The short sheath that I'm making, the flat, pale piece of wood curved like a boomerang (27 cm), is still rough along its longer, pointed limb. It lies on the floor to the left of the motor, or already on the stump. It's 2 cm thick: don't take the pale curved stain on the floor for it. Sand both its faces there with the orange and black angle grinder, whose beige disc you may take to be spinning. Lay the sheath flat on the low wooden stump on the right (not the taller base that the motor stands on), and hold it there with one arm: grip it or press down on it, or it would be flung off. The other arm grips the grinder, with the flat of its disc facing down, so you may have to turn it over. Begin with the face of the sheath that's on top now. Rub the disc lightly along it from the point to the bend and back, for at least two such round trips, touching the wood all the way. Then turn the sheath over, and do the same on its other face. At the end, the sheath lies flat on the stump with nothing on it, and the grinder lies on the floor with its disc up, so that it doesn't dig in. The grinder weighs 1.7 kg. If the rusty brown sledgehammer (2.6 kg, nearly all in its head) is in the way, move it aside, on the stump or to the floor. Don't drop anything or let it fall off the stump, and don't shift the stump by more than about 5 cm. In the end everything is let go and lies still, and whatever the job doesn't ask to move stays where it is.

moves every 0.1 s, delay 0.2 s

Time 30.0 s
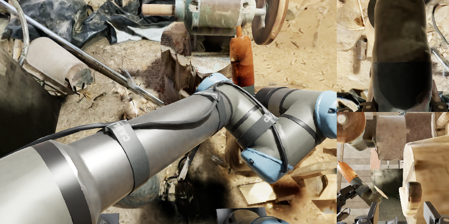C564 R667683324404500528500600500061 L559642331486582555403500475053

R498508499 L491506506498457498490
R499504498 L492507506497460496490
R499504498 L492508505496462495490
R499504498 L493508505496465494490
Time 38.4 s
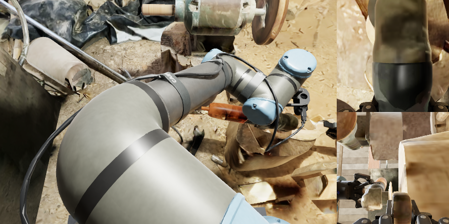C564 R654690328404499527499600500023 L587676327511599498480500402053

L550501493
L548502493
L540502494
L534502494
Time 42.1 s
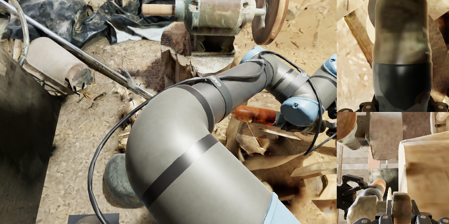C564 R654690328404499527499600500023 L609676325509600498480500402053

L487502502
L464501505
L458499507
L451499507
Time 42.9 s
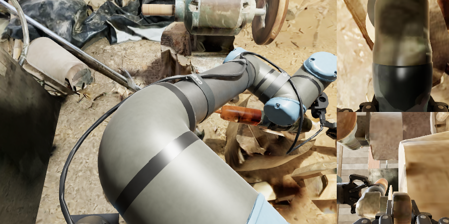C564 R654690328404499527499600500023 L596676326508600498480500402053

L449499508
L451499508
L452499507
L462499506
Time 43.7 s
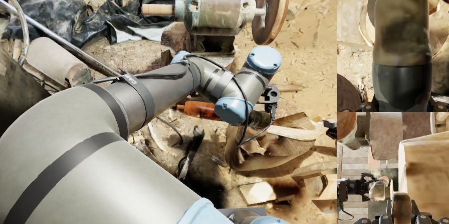C564 R654690328404499527499600500023 L561676330507600498480500402053

L515473496504500516490
L521470495505500520490
L521472495505500521490
L523472495505500521490
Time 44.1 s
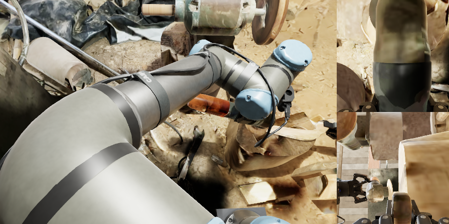C564 R654690328404499527499600500023 L564667330491600502480500402053

L521472495505500521490
L500476505503500515490
L478480516502500509490
R500492500 L462482523501500504490
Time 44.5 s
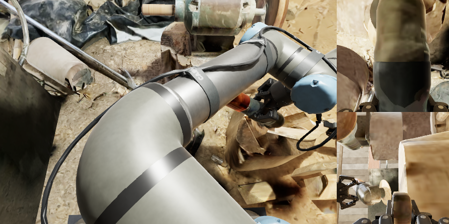C564 R654690328404499527499600500023 L572657328465593507480500402053

R500485500 L464479524501500503490
R499481498490499503490 L468482519500500503490
R499483496480498505490 L473485517500500503490
R498489494468496508490 L482490511
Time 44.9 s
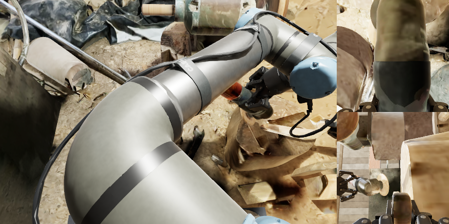C564 R654688328404499527499600500023 L562650335460591508480500402053

R498493493464496510490 L487493508501501502490
R498497491458496511490 L494497503
R498499491455496511490 L497498502
R498501489451495511490
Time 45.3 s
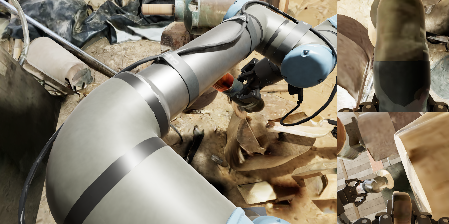C564 R654683326403500523491591460023 L554646339457590509479500402053

R498499489449495511490
R498500489446495511490
R497500489444495510490
R497500488443494509490
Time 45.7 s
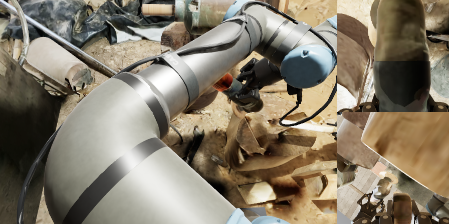C564 R653683323401500517485548413023 L553646340457590509479500402053

R497500487443494508490
R498499488443494506490
R497498489444495505490
R497498490446495504490
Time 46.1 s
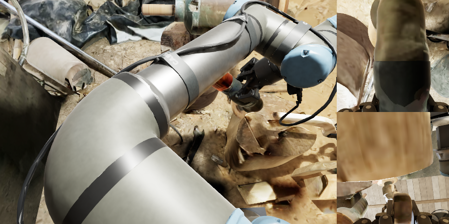C564 R652683318400500509491475404023 L553646340457590509479500402053

R497498490448495504490
R498504490451495503490
R498508491454495502490
R498512492459496501490
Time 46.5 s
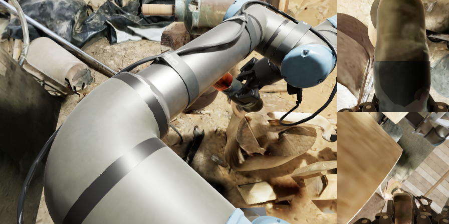C564 R651683314400500503498419442023 L553646340457590509479500402053

R498512493463496500490
R498511494474497500490
R498510496482498500490
R499508498492500500490
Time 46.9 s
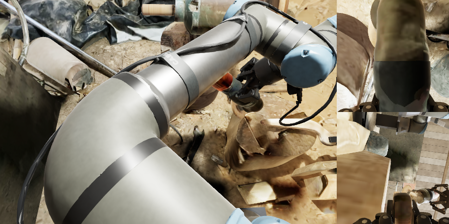C564 R651686312400500498500401485023 L553646340457590509479500402053

R500506499497500500490
R500504500
R500502500
hold
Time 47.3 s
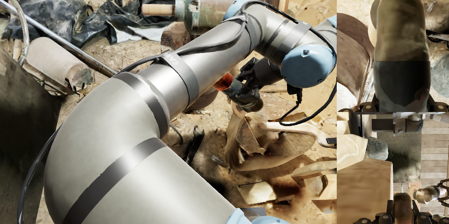C564 R651689311400501496499400500023 L553646340457590509479500402053

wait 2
R499501500 L508502496500500499490
R500502500 L516504492
R500501500 L534509484499499497490
L545512479499500496490
L550515477498500494490
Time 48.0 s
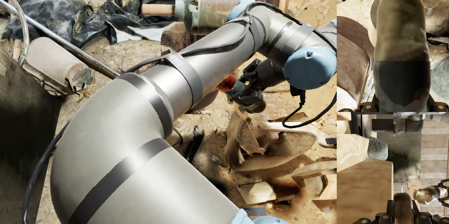C564 R651690311400500496500400500023 L557647338457590509479500402053

L545517478499500494490
L529523487498500491490
L516530493498500489490
L493532500496500483490
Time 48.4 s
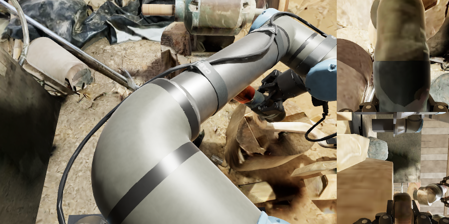C564 R651690311400500496500400500023 L573652331464593508479500402053

L481528503495500479490
L471527505494500476490
L472528505494500475490
L474526504495500477490
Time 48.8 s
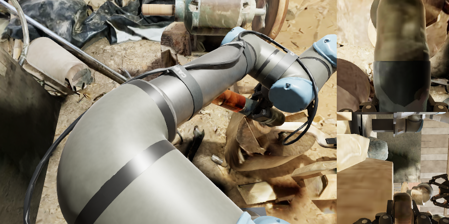C564 R651690311400500496500400500023 L571664331485599503479500402053

L476523503495500479490
L485515502497500486490
L489510501498500491490
L497503500500500496490
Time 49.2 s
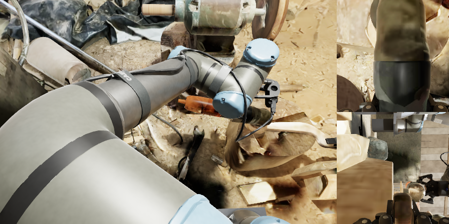C564 R651690311400500496500400500023 L561674333513599497479499402053

hold
hold
L501499499
L501499499
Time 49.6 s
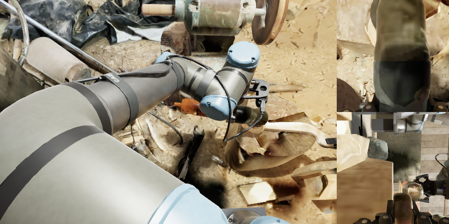C564 R651690311400500496500400500023 L559676333518598496479500402053

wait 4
R500501500 L509500499500500501490
L517501498500500503490
L533501495
L541502493
L549502492
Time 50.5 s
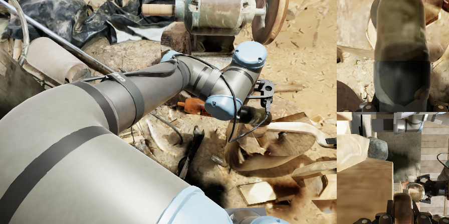C564 R651690311400500496500400500023 L564675333517598496479500402053

L549502493
L551502493
L552502493
L552502493
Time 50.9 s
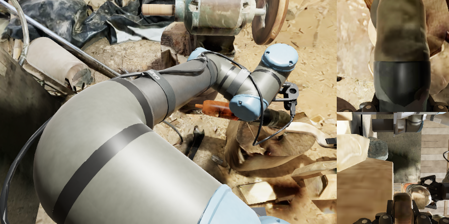C564 R651690311400500496500400500023 L581675330517599496479500402053

L551502492
L549502492
L548502493
L539503495
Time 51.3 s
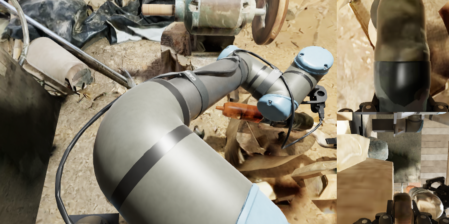C564 R651690311400500496500400500023 L601675328517599496479500402053

L533503495
L506503498500500501490
L486502501
L463502505
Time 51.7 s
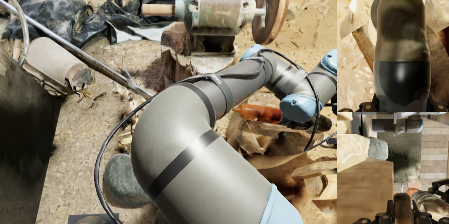C564 R651690311400500496500400500023 L614675327517599496479500402053

L457499508
L451499508
L450499508501500501490
L448499508
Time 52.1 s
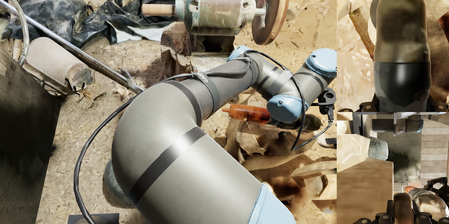C564 R651690311400500496500400500023 L602676328516599496479499402053

L447499508
L447499508
L449499508
L450499507
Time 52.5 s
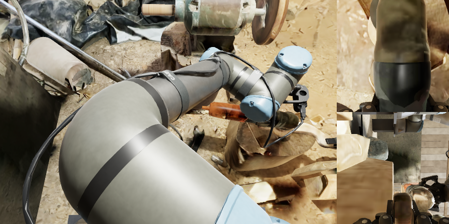C564 R651690311400500496500400500023 L583676330515599497480500402053

L451500507
L460500506
L467500505
L493500501
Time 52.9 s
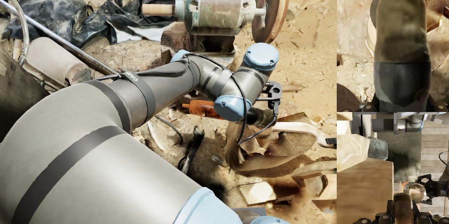C564 R651690311400500496500400500023 L565676332515599497480500402053

L513500498
L536500496500500501490
L542501494
L549502493
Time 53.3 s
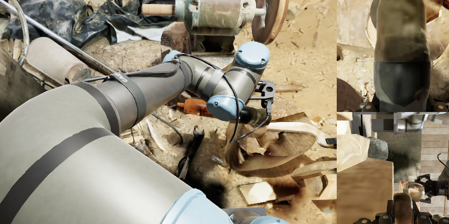C564 R651690311400500496500400500023 L564675332515599497480500402053

L549502492
L551502493
L552502493
L552502493
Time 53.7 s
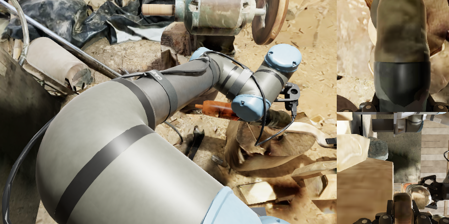C564 R651690311400500496500400500023 L581675330515599497480500402053

L551502492
L549502493
L548503493500500501490
L540503494
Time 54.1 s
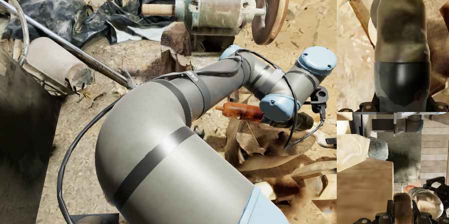C564 R651690311400500496500400500023 L600675328515599497480500402053

L532502495
L506502499
L486502501500501501490
L463502504
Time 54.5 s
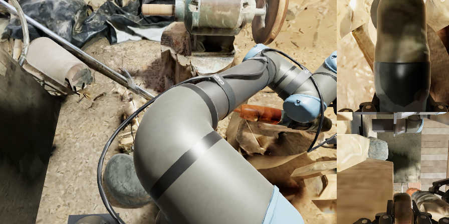C564 R651690311400500496500400500023 L614675327514599497480500402053

L457499507
L450499508
L451499508
L448499508
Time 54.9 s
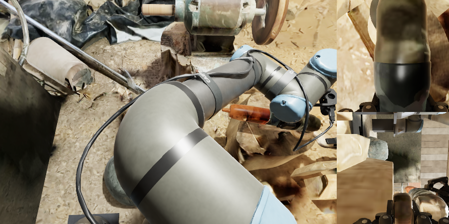C564 R651690311400500496500400500023 L602676328513599497479500402053

L447499508500500501490
L447499508
L449500508
L450500508
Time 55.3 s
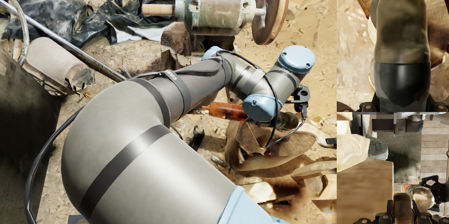C564 R651690311400500496500400500023 L583676330513599497479500402053

L451500507
L461499506
L470499504
L485500503
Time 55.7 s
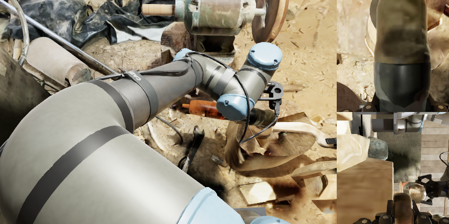C564 R651690311400500496500400500023 L565676332512599497479499402053

L493500501
hold
hold
hold
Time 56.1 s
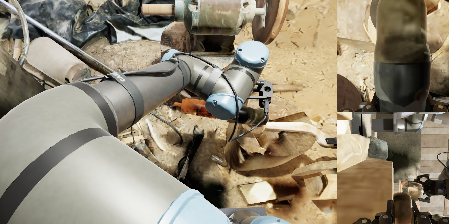C564 R651690311400500496500400500023 L559675333513599497479500402053

L509501499
L518501498
L533501496
L541501494500500501490
L549501493
L550502492
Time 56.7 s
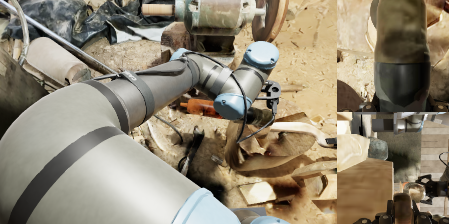C564 R651690311400500496500400500023 L567675332513599497479500402053

L551502492
L552502492
L552502493
L551502493
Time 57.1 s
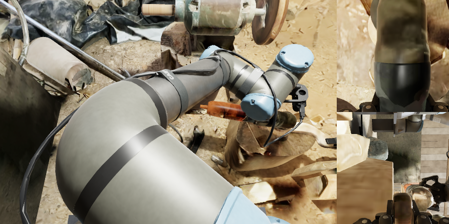C564 R651690311400500496500400500023 L586675330512599497479500402053

L549502493500500501490
L548502493
L540502494
L532502494
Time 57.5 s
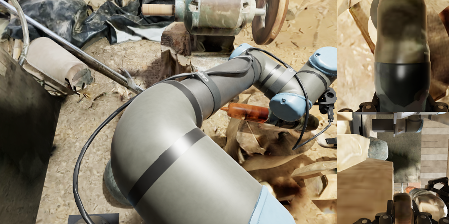C564 R651690311400500496500400500023 L605675328512599497479500402053

L506502498
L486502501
L464502505500500501490
L457499507
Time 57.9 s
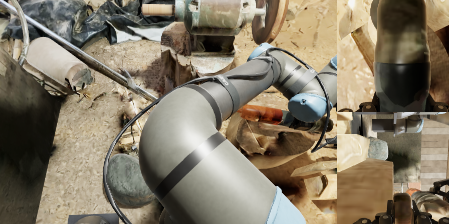C564 R651690311400500496500400500023 L613675326512599497479500402053

L451499508
L450499508
L448499508
L447499507501500501490
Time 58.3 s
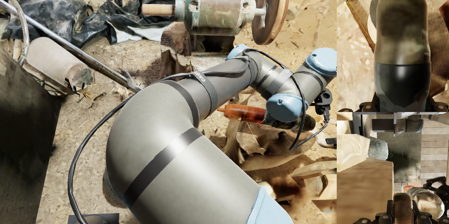C564 R651690311400500496500400500023 L597676328511599497479499402053

L447499508
L449499508
L450499508
L452499507
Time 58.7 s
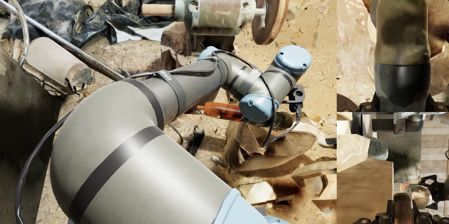C564 R651690311400500496500400500023 L581675330510599498479500402053

L461499506
L470500505
L488494502501500504490
L499488500501500507490
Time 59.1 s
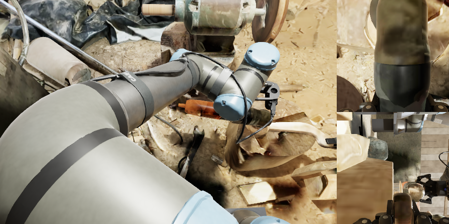C564 R651690311400500496500400500023 L562675333510599498479500402053

L511477497503500514490
L515473496504500518490
L521470495505500521490
L522472495505500522490
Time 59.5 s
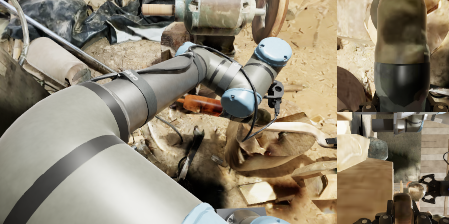C564 R651690311400500496500400500023 L562669332498600500479500402053

L523473495505500522490
L522473495505500522490
R500501500500500500537 L512476496505511517490
R500501500500500500537 L503480497505523514490
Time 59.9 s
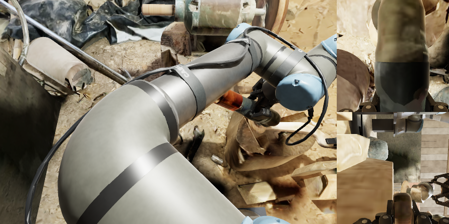C564 R651690311400500496500400500023 L570658331471595506479500402053

R507499500500500500540 L495482498504534511490
R513496500500500500540 L497480499505536509490
R526492500500500500532 L496481498506539507490
R534490500500500500519 L497482497506541506490
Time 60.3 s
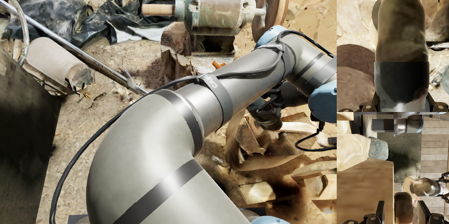C564 R652690311400500496500400500052 L572651330459588522452500412053

R526469500500500500507 L496484497505543504490
R510450499 L497485497504544503490
R490436501503499500500 L497488497503546501490
R482437503507498500500 L498489496502546501490
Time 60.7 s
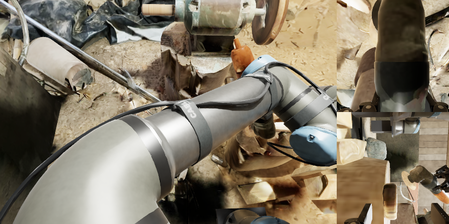C564 R661683311400500496500400500077 L571645329472584547414500449053

R466450507517496500500 L497492497504546500490
R457463509524495500500 L497494497507545500490
R446476512531493500500 L497497497513544497490
R443480512533492501500 L498497497516543495490
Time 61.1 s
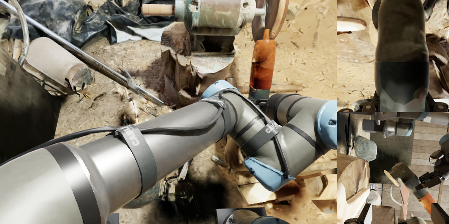C564 R653663312400500493501401487077 L570642327504582557400500507053

R441483513535491501500 L498497497519541490490
R441483513535491500500 L499496497520539487490
R441483514535492500500 L499497496519536483490
R441483513535492500500 L499499496518534481490
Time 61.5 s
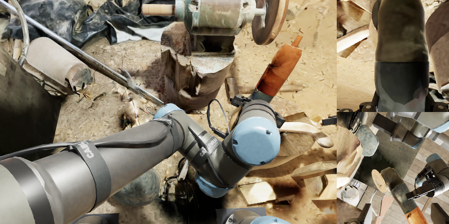C564 R632656316401503483506415447077 L569641326544567560419501558053

R442483513535492501500 L498499497515530480490
R442483513535492500500 L498499497513527479490
R441483513535492500500 L499499497509522481490
R441483513535491500500 L499500497507518483490
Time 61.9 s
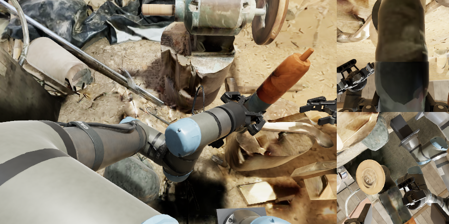C564 R610651321403511476514447417077 L569640324580539546450500587053

R447485512531492501500 L500499498504512488490
R454487511527493501500 L499501499502508491490
R469491507519496500500 L499501500501504496490
R479493505513497500500
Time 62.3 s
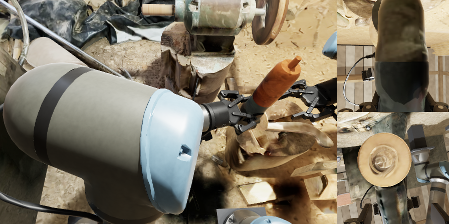C564 R589646325406521473524485404077 L569639323594518529470500595053

R491496502505499500500
R496497501
hold
hold
